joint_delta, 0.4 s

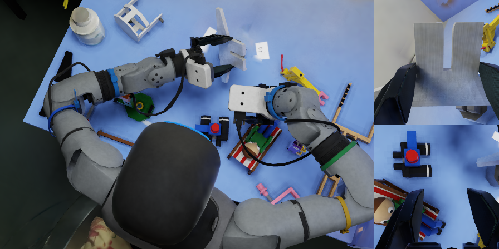R joints -70 -66 61 -23 30 33 55, 250 -63 137, 3 47 -88, 95 26 17, 44. L joints -45 56 -58 -5 -12 -6 1, 343 11 154, 62 -77 -13, -59 -35 -73, 60. Camera -14 -32 1008, 20 8 -98, 36 -93 0

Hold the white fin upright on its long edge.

R683491387616645318378501 L502497509500508493507459
